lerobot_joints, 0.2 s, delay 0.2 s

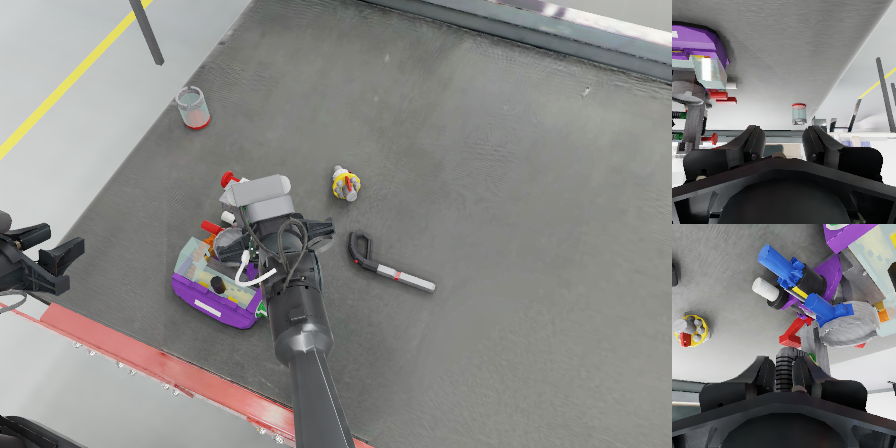R joints 35 109 -83 7 24 -8, 432 20 124, 57 44 -69, -60 80 1, 14. L joints 4 51 -34 -5 23 6, 285 273 173, 81 -4 -58, 4 100 -1, 35. Camera 131 -195 760, 46 17 -87, 35 -94 0
{"right_j1.pos": 35.4, "right_j2.pos": 108.6, "right_j3.pos": -83.2, "right_j4.pos": 6.8, "right_j5.pos": 24.1, "right_j6.pos": -8.2, "right_grip.pos": 17, "left_j1.pos": 4.5, "left_j2.pos": 51.4, "left_j3.pos": -34.2, "left_j4.pos": -5.5, "left_j5.pos": 22.9, "left_j6.pos": 5.9, "left_grip.pos": 41}

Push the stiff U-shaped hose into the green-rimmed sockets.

{"right_j1.pos": 36.7, "right_j2.pos": 110.1, "right_j3.pos": -85.6, "right_j4.pos": 3.5, "right_j5.pos": 25.2, "right_j6.pos": -4.9, "right_grip.pos": 0, "left_j1.pos": 4.5, "left_j2.pos": 51.4, "left_j3.pos": -34.2, "left_j4.pos": -5.5, "left_j5.pos": 22.9, "left_j6.pos": 5.9, "left_grip.pos": 42}
